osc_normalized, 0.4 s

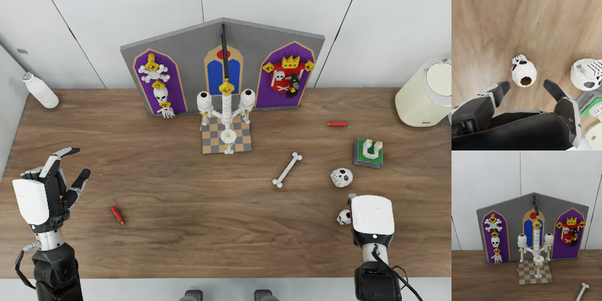R 321 -337 42, 19 -25 -95, 98 11 17, 49, tips -11 119 180, -8 190 174, -12 129 110, -34 125 105, -51 127 109. L 398 318 233, 75 -58 -32, 45 9 89, 48, tips 56 121 171, 51 191 164, 41 131 105, 62 128 97, 78 128 96. Camera 149 0 849, 41 0 -91, -1 -100 0

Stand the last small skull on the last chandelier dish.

[-0.006, 0.050, -0.052, 0.000, 0.000, 0.000, -0.11, 0.000, 0.000, 0.000, 0.000, 0.000, 0.000, 0.000, 0.000, 0.000, 0.000, 0.000, 0.000, 0.000, 0.000, 0.000, 0.000, 0.001, -0.002, 0.000, 0.000, 0.000, -0.10, 0.000, 0.000, 0.000, 0.000, 0.000, 0.000, 0.000, 0.000, 0.000, 0.000, 0.000, 0.000, 0.000, 0.000, 0.000]
